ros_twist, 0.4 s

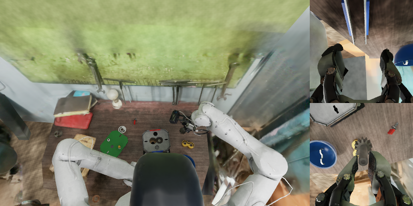R 472 -176 212, 9 24 -97, 94 -35 0, 18. L 164 -6 69, -13 -41 -90, 94 -34 1, 61. Camera 78 20 1211, 49 -1 -87, 1 -100 2

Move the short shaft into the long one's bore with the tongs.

right_twist: {linear: {x: -0.001, y: 0.001, z: 0.000}, angular: {x: 0.01, y: 0.00, z: 0.00}}
right_gripper: {position: 0.000}
left_twist: {linear: {x: -0.009, y: -0.010, z: -0.006}, angular: {x: -0.01, y: 0.01, z: 0.05}}
left_gripper: {position: 0.062}
